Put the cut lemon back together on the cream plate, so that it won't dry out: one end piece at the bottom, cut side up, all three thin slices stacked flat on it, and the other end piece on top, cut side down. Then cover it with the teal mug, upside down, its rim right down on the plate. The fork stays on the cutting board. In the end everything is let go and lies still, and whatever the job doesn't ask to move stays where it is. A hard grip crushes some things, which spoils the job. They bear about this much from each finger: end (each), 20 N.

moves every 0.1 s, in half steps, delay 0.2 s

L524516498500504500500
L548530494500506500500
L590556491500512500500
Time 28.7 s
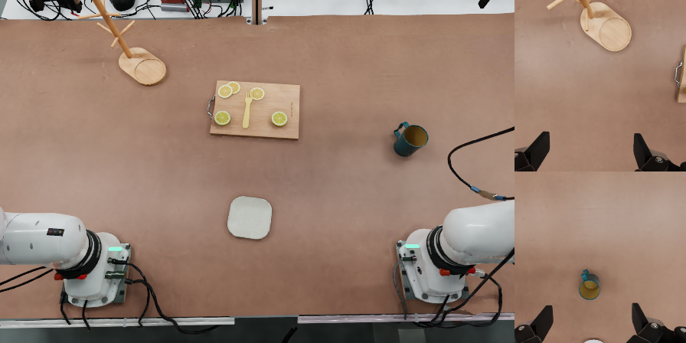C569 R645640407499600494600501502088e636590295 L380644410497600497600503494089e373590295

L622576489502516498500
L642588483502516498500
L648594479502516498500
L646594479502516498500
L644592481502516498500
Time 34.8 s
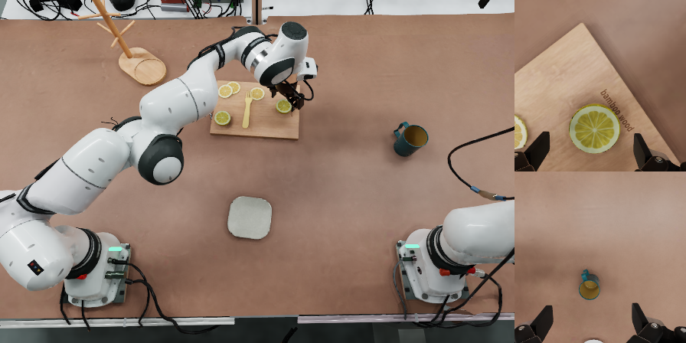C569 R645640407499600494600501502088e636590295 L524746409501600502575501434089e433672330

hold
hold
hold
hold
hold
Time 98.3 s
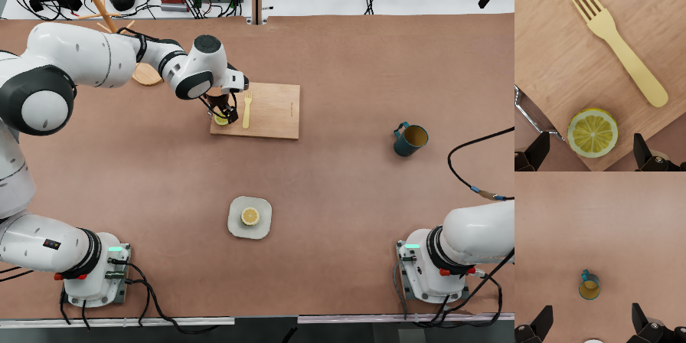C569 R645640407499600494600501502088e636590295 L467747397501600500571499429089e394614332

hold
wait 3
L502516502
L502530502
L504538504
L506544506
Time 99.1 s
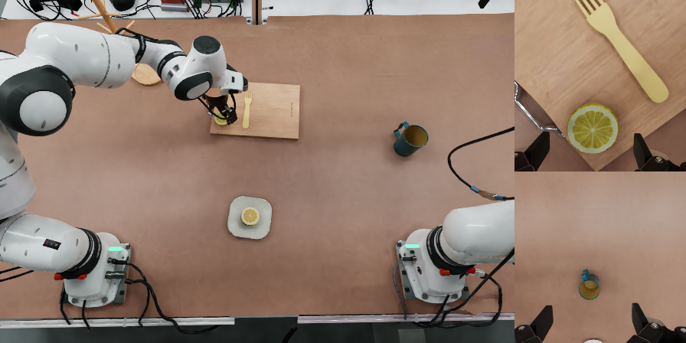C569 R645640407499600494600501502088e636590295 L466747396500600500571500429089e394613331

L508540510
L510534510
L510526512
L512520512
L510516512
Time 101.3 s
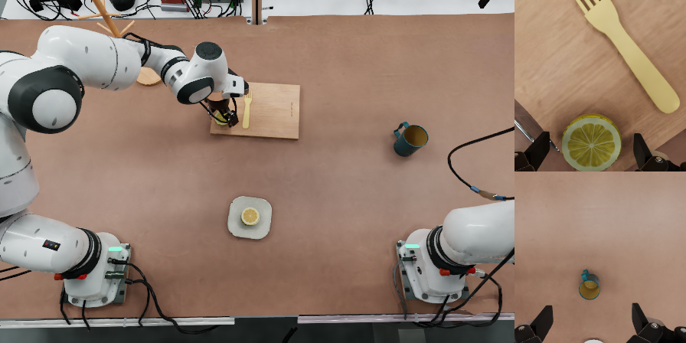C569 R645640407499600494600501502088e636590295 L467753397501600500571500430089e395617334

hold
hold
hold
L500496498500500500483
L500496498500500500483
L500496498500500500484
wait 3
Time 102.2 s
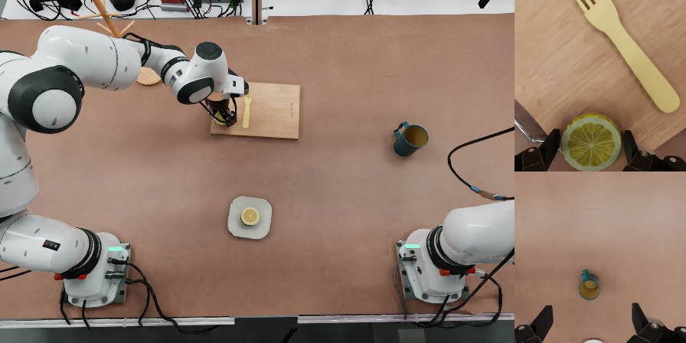C569 R645640407499600494600501502088e636590295 L467753397501600500571500430072e395617334

hold
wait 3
L498502498500500500491
L498502498500500500491
R474512494496504508494 L498502498500500500484
R450524486494508516494 L498500500500500500492
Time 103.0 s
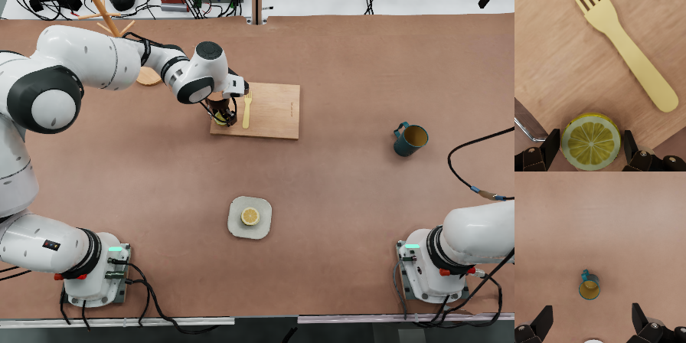C569 R645640407499600494600501502088e636590295 L467752397500600500571500430067e395617334

R406546475488514528494 L500500500500500500493
R374566465484518538500
R352578455480522544500 L498472500
R346582451480524546500 L498444500
R346582451480526546500 L484402488498500494500
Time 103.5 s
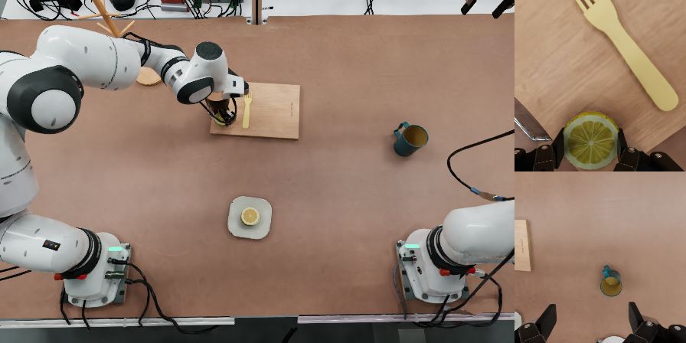C569 R632645404484598489599516496082e635590295 L467752397500600500571500430055e395616333

R346580451482526544500 L468370474496500488500
R348576449482528544500 L436362448492500476500
R348574445484528544500 L406368427490502468500
R348572443484528544500 L407388417492504456500
R350572441482530544500 L420406422496502448500
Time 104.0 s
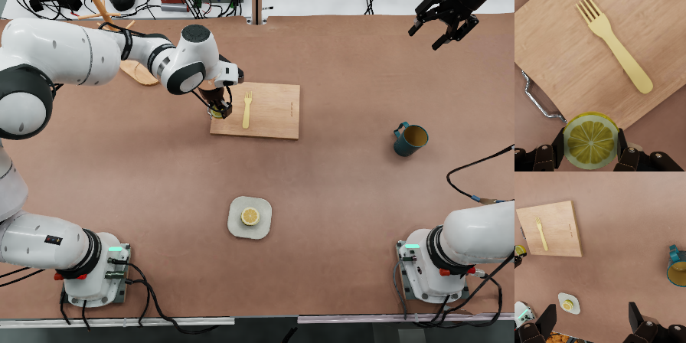C569 R603661398454586479588543480082e634590295 L464734394508600497572492431055e388607325

R396548453488524530500 L446440446504500460500
R398548455488524530500 L490458466508498458500
R388548457486526534500 L536464482510498448500
R368556453486528540500 L572462490510498436500
R358568447484526542500 L578464498512498432500
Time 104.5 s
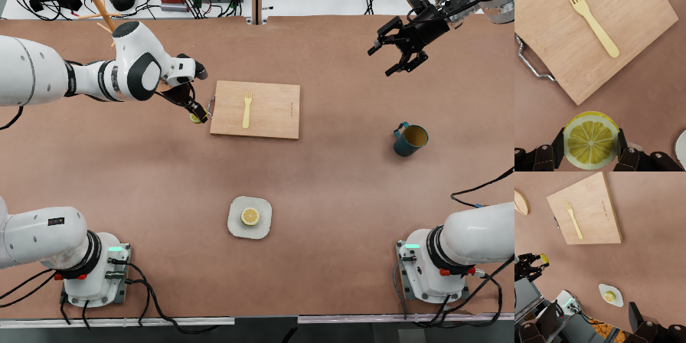C569 R578673391431569477571560464082e633590294 L454720380536593491566468432055e379593303

R358576447484524544500 L578462502512496432500
R358580451484524544500 L578460506510494432500
R360584459484524544500 L582458507510496432500
R360588465482524542500 L588456505508496430500
R360590467482524542500 L592458507506496426500
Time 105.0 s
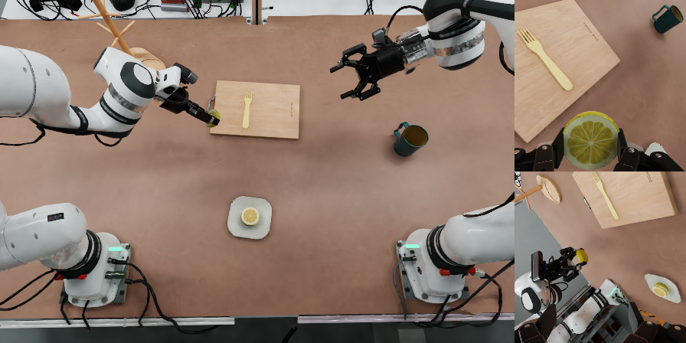C569 R550683381411542482545572447082e629590296 L467716375571570496549446432055e379592301

R358590469482524542500 L592460509504496424500
R358586471482524542500 L590460511504496424500
R356584471482522540500 L588462515504494424500
R368566479486516532500 L578464520504492432500
R380546491490512524500 L568468528502492440500
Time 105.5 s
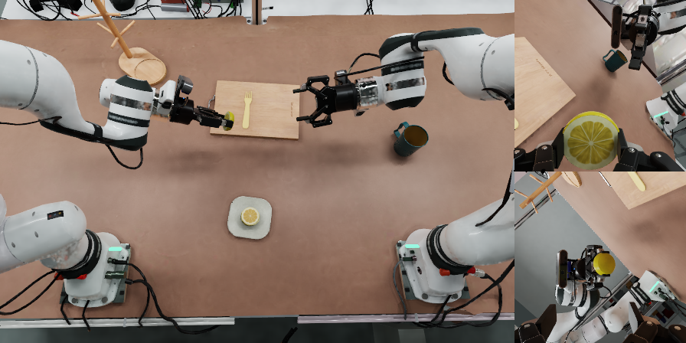C569 R522697374401513493515573433082e622596311 L481710370593536497524433430055e375595310

R402522507496508516500 L554472538502490454500
R420506516500506510500 L544474544502490462500e476560580
R442498516500504506500 L534478546504488470500
R456500514 L528482542504490476500
R472504512 L524488538504490484500
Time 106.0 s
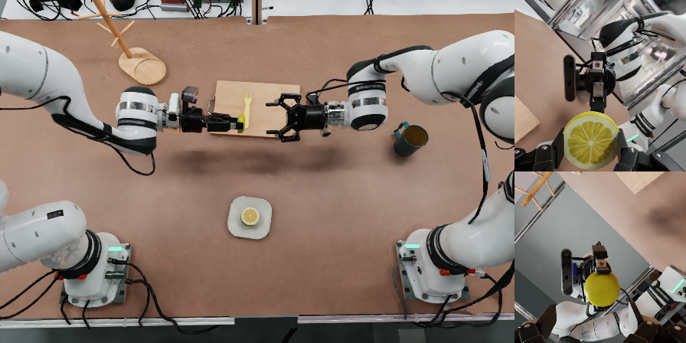C569 R502705370400500497502570428082e614605323 L490706367600508497504428431055e369604325

R482508510 L522490536504492488500
R488510510 L520492536504492492500
R490510510 L518492536504492492500
R490510506 L518494536504492492500
R492506504 L518494536504492492500
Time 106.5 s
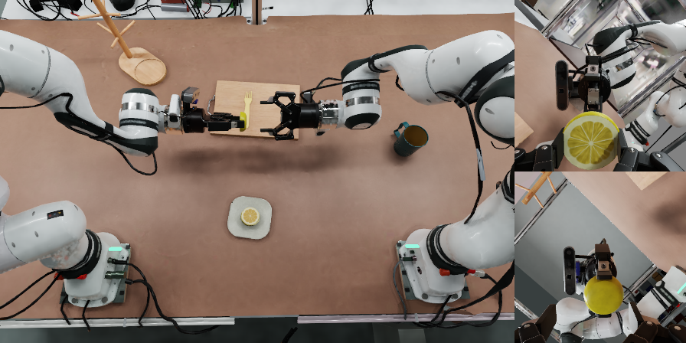C569 R499704371400499498501570428082e613606324 L491705368600503498500428430055e367607328

R496504502 L516496530502492494500
L512500520502494496500
L506502510
L500502504
hold
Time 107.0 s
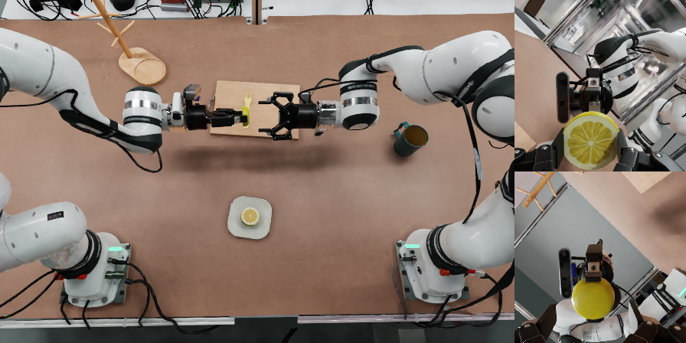C569 R498705371400500499501570428082e613607325 L493704372600500501501429429055e368608330

hold
L498498498
L498498498
L498498498
L498498498
L498498498
L498498498
L498498498
L498498498
L498498498
L498498498
L498498498
L498500498
L496500498
L496502496
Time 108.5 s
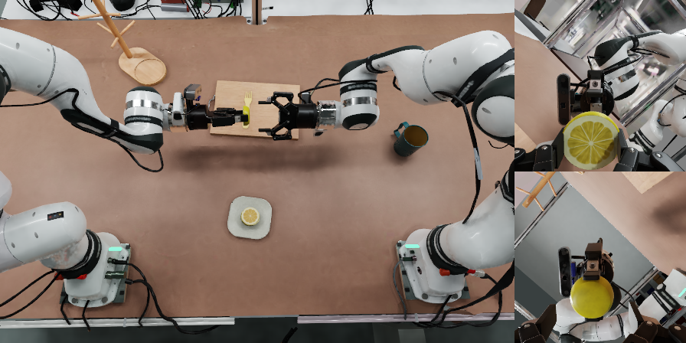C569 R498705371400500499501570428082e613607325 L493704372600499502501430429055e368609331

L496502496
L496502496
hold
hold
R482500500
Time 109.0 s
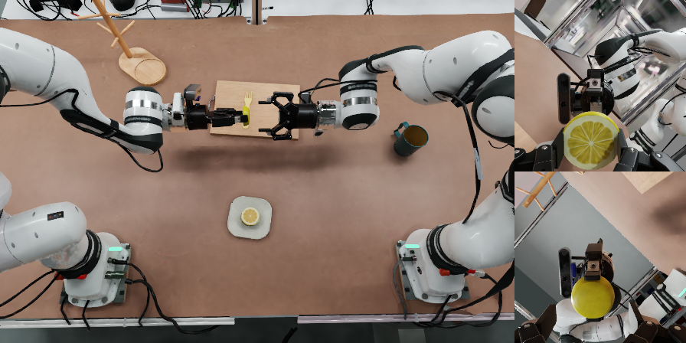C569 R498705372400500499500570428082e612607325 L493705372600500502501430429055e368609330

R462500500
R450500502
R440504500
R444508500
R450512504
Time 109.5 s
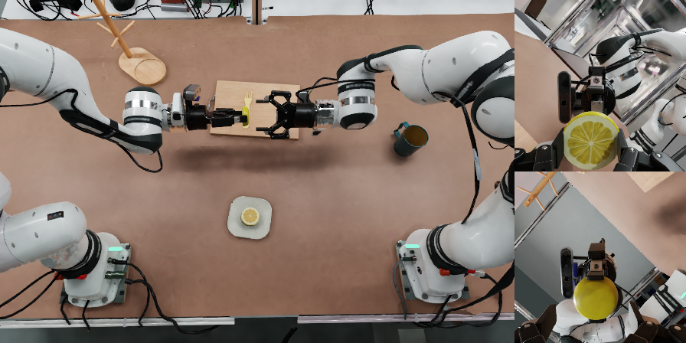C569 R495704372400500499500570429082e612607325 L493705372600500502501430429055e368608330

R464516506
R476516506
R482516506
R486514504
R486514504
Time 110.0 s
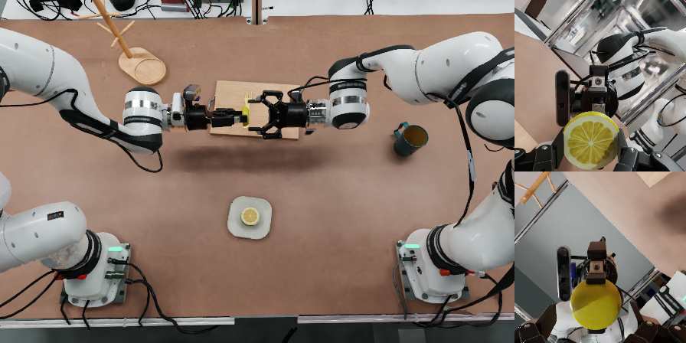C569 R490703371400500499501571429082e610608325 L493705372600500502501430429055e368608330

R486512504
R486512504
R488510502
R492506500
hold
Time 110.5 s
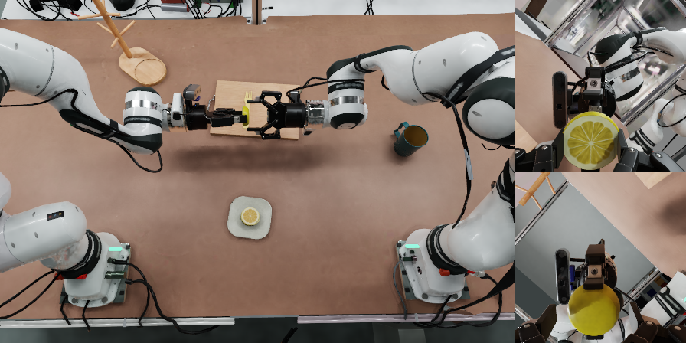C569 R488705372400500499501570429082e609609326 L493705372600500502501429429055e368608330

hold
R502496500
R504496500
R504496498
R504496498
R502496498502500498489
R500496498502500498489
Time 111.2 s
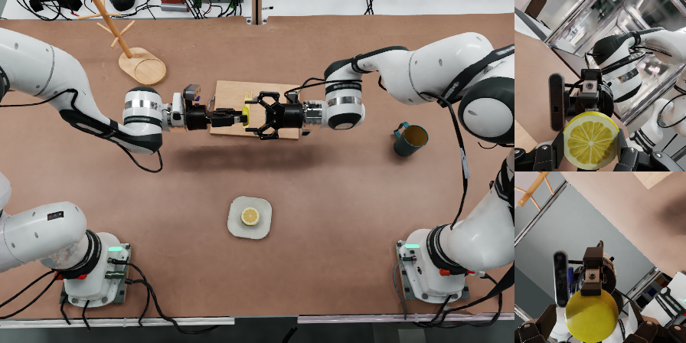C569 R487706372400499499500570428082e608610327 L493705372600500502501429429055e368608330

R500496498502500498481
R500494498502500500490
R500494498502500500484
R500494498502500500491
R500494498502500500493
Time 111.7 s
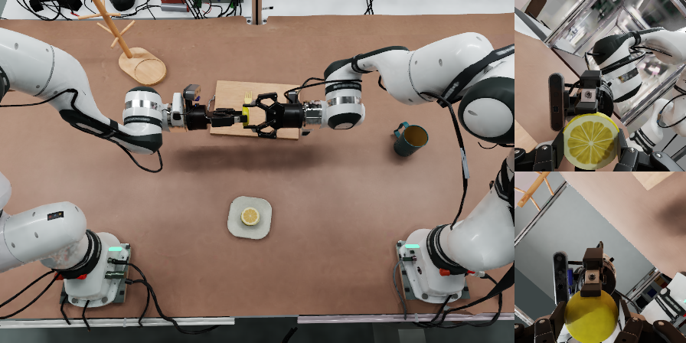C569 R487706372400500499501570428063e608610327 L493705372600500502501429429055e368608330

R500496496
R502496496 L500500500500502500511
R502496496 L500500500500502500510
R502496496 L500500500500502500533
R502498498 L500500500500502500523
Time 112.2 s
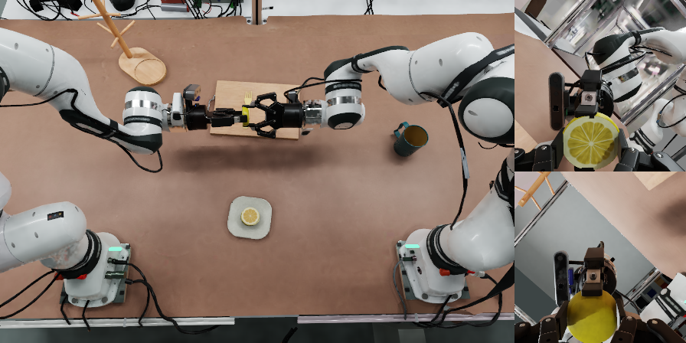C569 R487706372400500499500570429055e608610327 L493705372600500502501429429061e368608330

R530502496 L474500500500502500522
R558504494500500496500 L448500500500502500508
R564514470508492482500 L426500500484500500500
R562520446516482470500 L414502497470500500500
R542524420524472458500 L430504494454500500500
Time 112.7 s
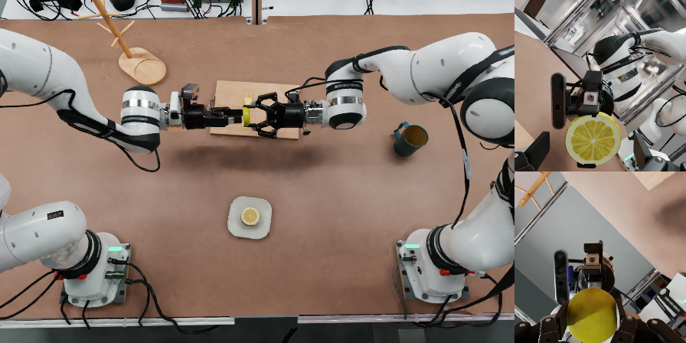C569 R489706372400501499501571429055e609609325 L490704372600499501500429430089e367608329

R525524406528468452500 L450504492444500502500
R513526398528466448500 L470504490438502502500
R507528394526466446500 L480502490436502500500
R507530396526466444500 L484500490440502500500
R507532400526466444500 L482500492442502500500
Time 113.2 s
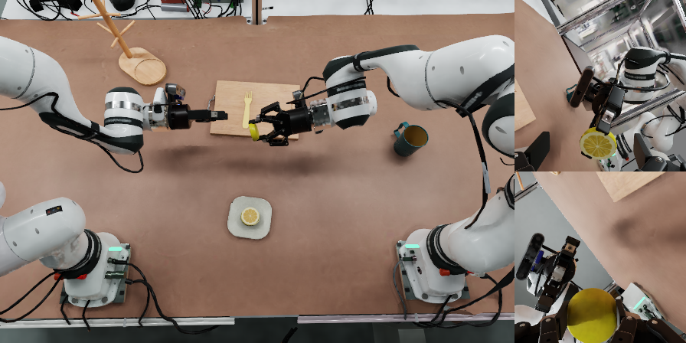C569 R494711360405528488530578444055e610602316 L479704373600500502501410457089e362605326

R509534404526468446500 L482500494450502500500
R509536406526468446500 L484500494458502500500
R511538408524470446500 L488500494470500500500
R511538410524470446500 L492500494478500500500
R509538412526470446500 L494498492484502500500
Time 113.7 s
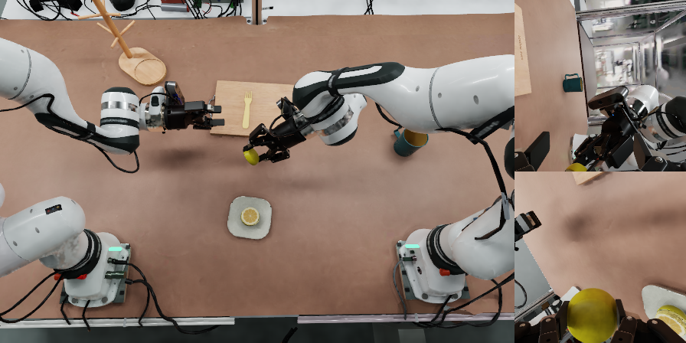C569 R493717342425562479566569470055e608597303 L477705372600500502501400490089e361605325

R509538412526470446500 L496498494488502498500
R511540412528472446500 L496496494494502498500
R513542416528472446500 L496498494e506496494
R516544420528474446500 L496498494e506496494
R516544426528474446500 L496500496
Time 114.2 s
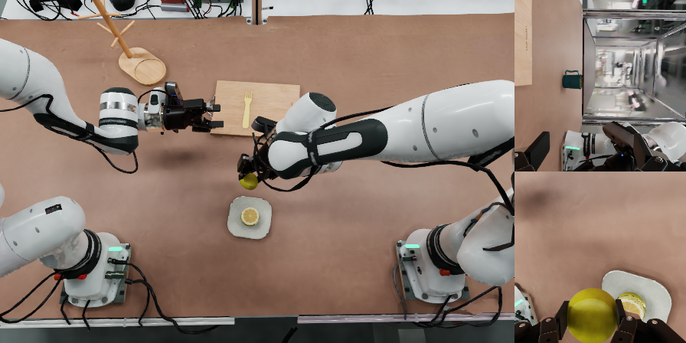C569 R492722325455587481589546497055e604596296 L476704372600500502500400500089e361605325

R516546430526474446500 L498502496
R510546440526474446500 L500502496
R504564460522480454500 L502502498
R498588478518486460500 L504502498
R496600502512492472500 L504502498
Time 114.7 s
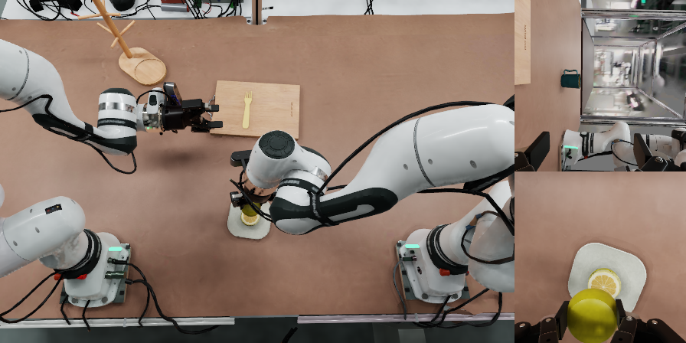C569 R494726307485599494597516521055e599597290 L475704372600499502499400500089e361605325

R498602520508498478500
R500588530506500484500
R500572532506502488500
R498552528506502490500 L500500504
R498538524506502492500
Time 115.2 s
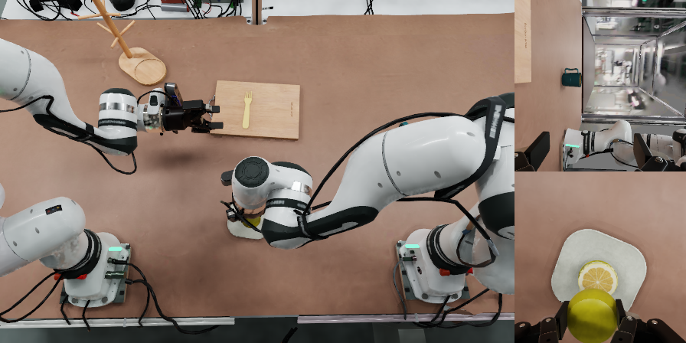C569 R494737302497600497596504527055e591602291 L476704371600500501500400500089e362604324

R498532522506502492500
R498530522506502494500
R500530524506502492500
R500530524506502492500
R500528520504502494500
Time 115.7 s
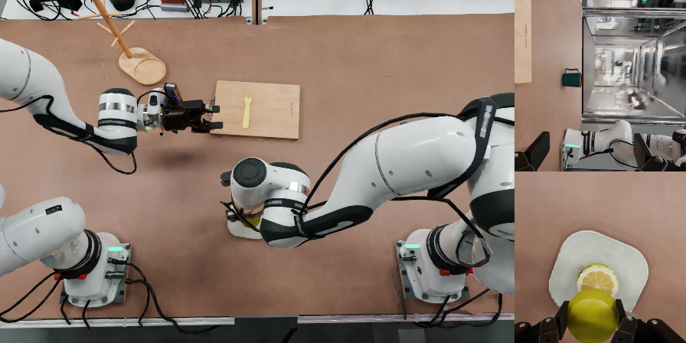C569 R494739303497600498596503527055e589603292 L476705371600500501500400500089e362604324

R500522512502502494500
R500512506
hold
R502494498
R504492498
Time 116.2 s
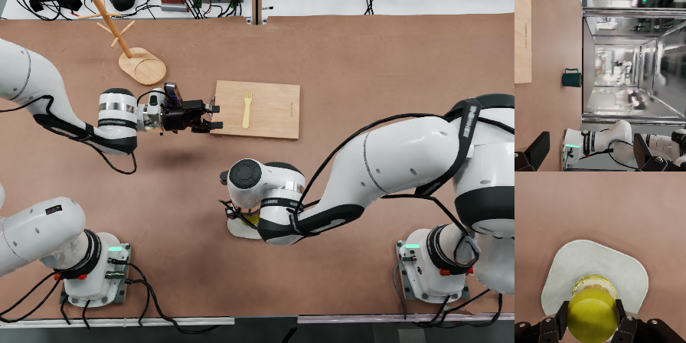C569 R494743306500600500597500525055e586606293 L476705371600500501500400500089e362604324

R506492498
R506494500
R506494500
R506494500
R506494500
R506494500
R506494500
R506494500
R506496500
R506498500
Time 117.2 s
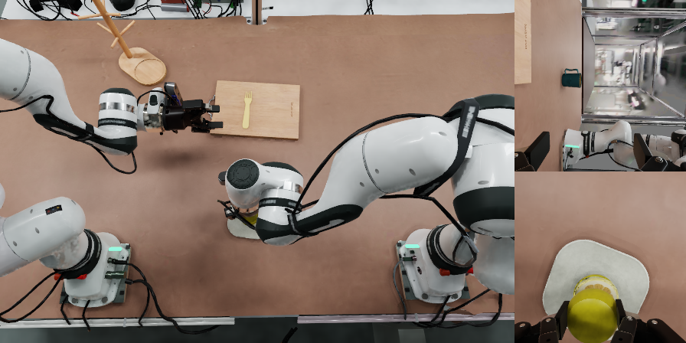C569 R493743305501600500597500526055e586606293 L476704371600500501500400500089e362604324

R506500500
R506502498
R506502500
hold
hold
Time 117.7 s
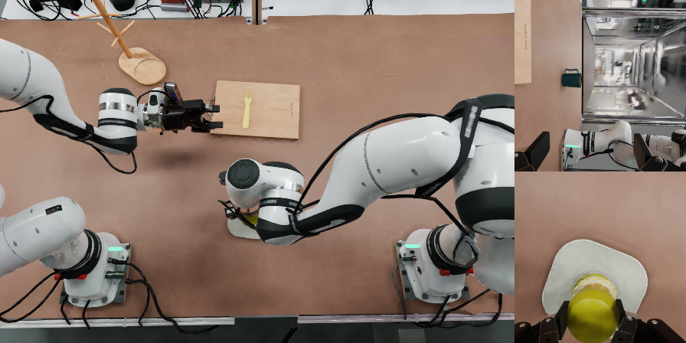C569 R494742305501600500597499526055e586605293 L476704371600500501500400500089e362604324

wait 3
R498514506
R500528512
R498534510
R496540508
R490536504
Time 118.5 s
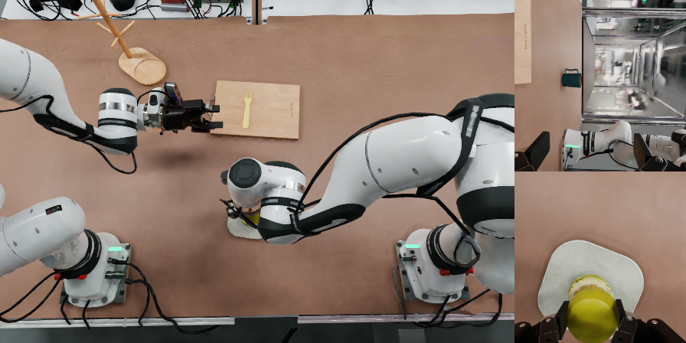C569 R495743306501600500597499525055e587605293 L476704371600500501500400500089e362604324

R488530502
R484526502
R484522502
R484522502
R484522502
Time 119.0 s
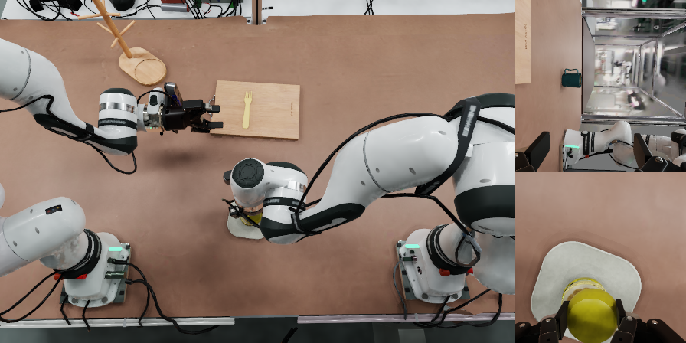C569 R496745307501600500597499524055e586606293 L476704371600500501500400500089e362604325

R486520502
R486516502
R488508504
R488500504
R492496502
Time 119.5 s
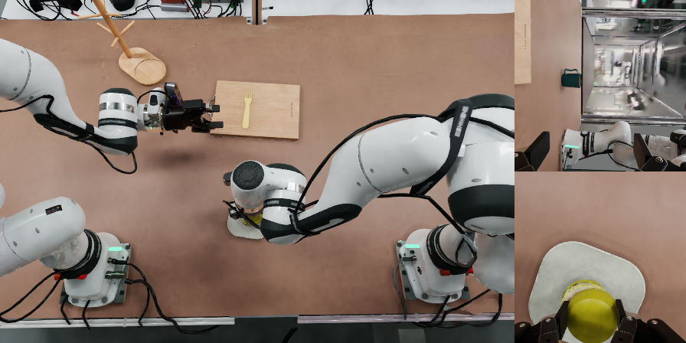C569 R496748307501600500597500525055e585607294 L476704372600500501500400500089e362605325

R496496502
hold
R504498498
R506500498
R506500498
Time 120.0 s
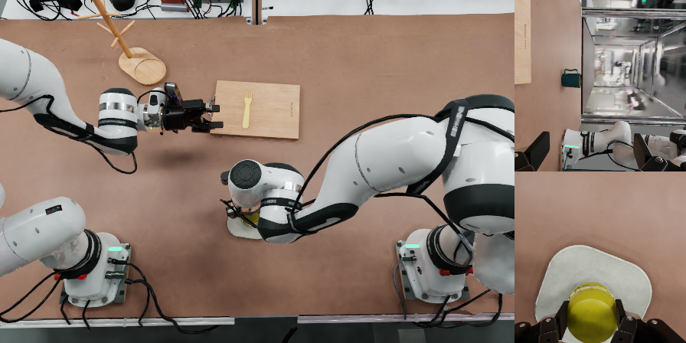C569 R494748307500600500597500525055e584608294 L476704372600500501500400500089e362605325

R506500498
R506498498
R504498498
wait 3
R502498500500498500510
R500498500500498500510
R500496500500500500527
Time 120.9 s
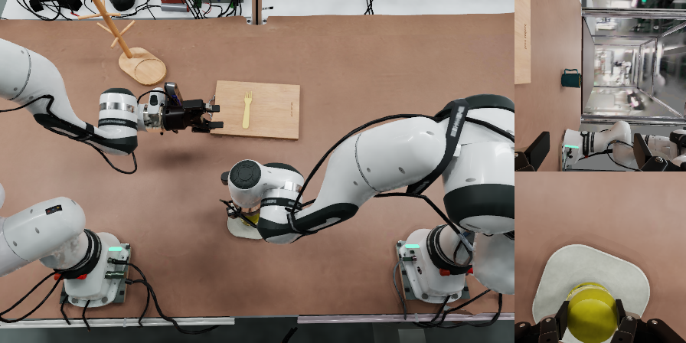C569 R494748307500600500597500525055e584608294 L476704372600499501499400500089e362605325

R500496500500500500518
R502468500500500500517
R502440500500500500505
R534410514
R566390526
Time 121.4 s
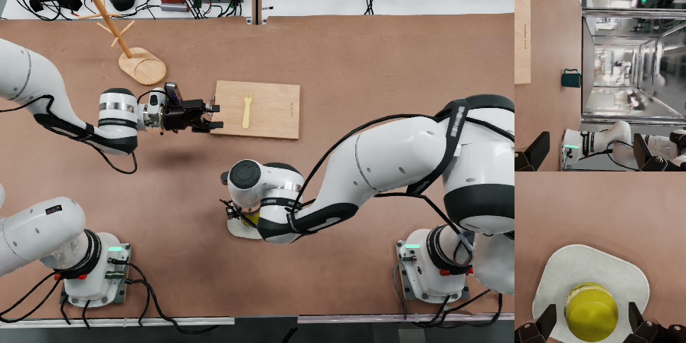C569 R494747307501600500597499526082e585607294 L476704372600499501499400500089e362605325

R612406543
R652430551
R678456553
R686470551
R682474551498504506460
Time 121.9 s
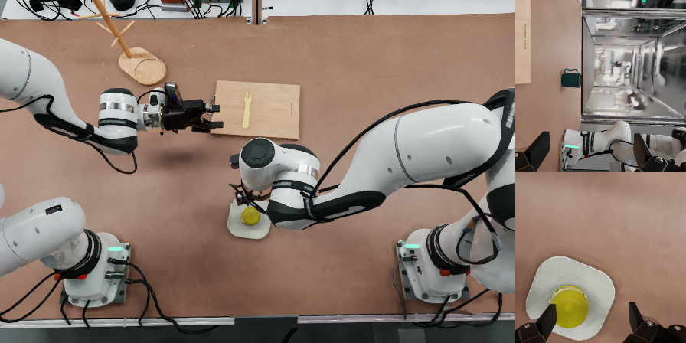C569 R506733316502600501596498527082e597599292 L476704372600499501499400500089e362605325

R674474553500504508460
R670472555500504510460
R668470555500504510471
R666470555500504510486
R664470555500504510500
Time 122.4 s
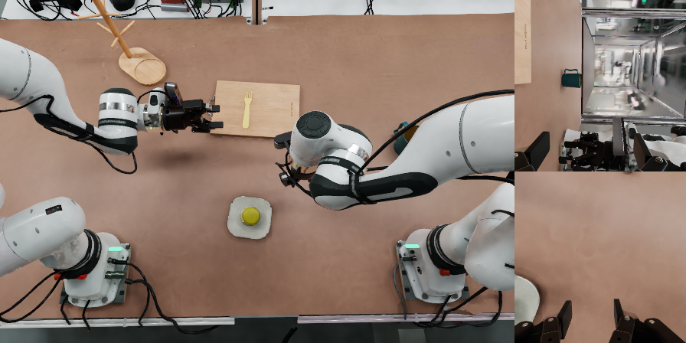C569 R537730329505600500596496528046e616591287 L476704372600500501500400500089e362605325

R660470553500504510500
R660470553502504510500
R660470551502504508500
R660470551502502508500
R662472553
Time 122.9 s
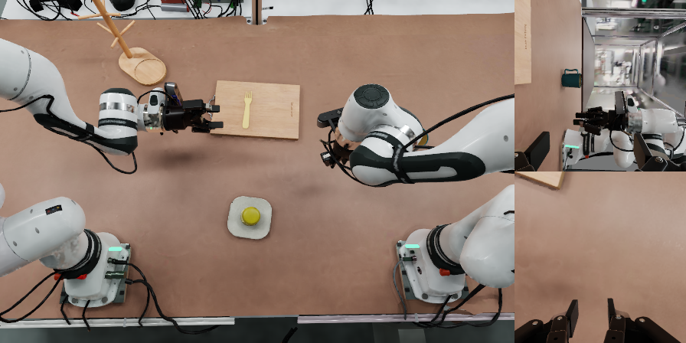C569 R566726343503600499596497527037e631588279 L476704372600500501500400500089e362605325

R662474555504502504500
R662478555504502502500
R660482553504502500500
R656486553504500498500
R652490553504500496500
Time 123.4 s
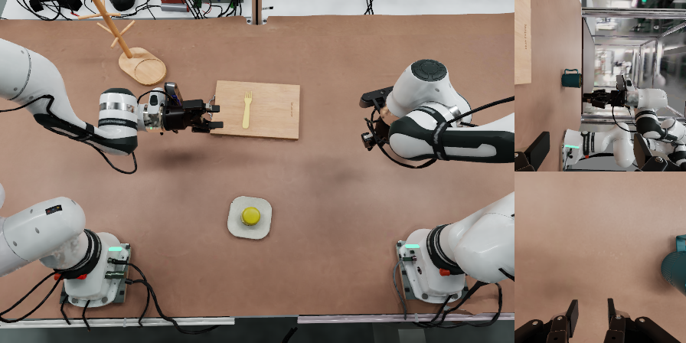C569 R596722356503600499597498526037e641588273 L476704372600500501500400500089e362605325

R630496547504500496500
R610502543
R572516534504500498500
R544530526
R520538522
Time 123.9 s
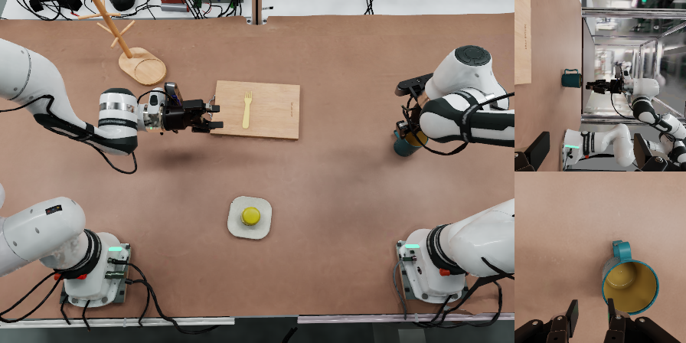C569 R621722365506600500596495526037e644588271 L476704372600500501500400500089e362605325

R508544516
R506536514
R506526512
R506516510
R504508512
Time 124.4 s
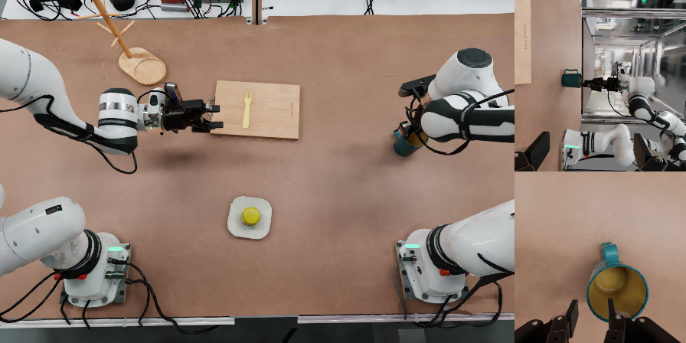C569 R626726367507600500596494526037e642588276 L476704372600500501500400500089e362605325

R504506512
R504506508
R504506504
R504506500
R502504498
